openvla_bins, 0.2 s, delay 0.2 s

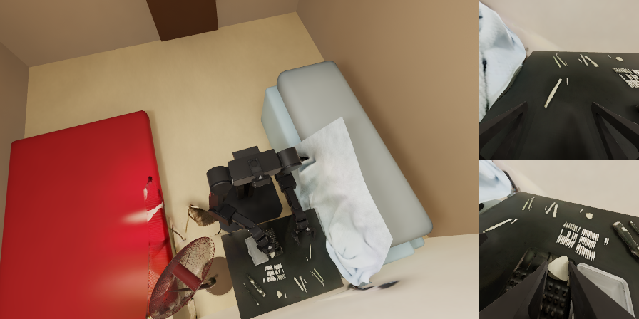R 201 584 1413, 55 80 23, -78 59 -20, 33. L 424 522 1449, 27 96 0, -96 27 -10, 99. Camera 1591, 0 -38 -92

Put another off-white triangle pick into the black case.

128 128 128 128 129 128 122 128 128 128 128 128 128 252
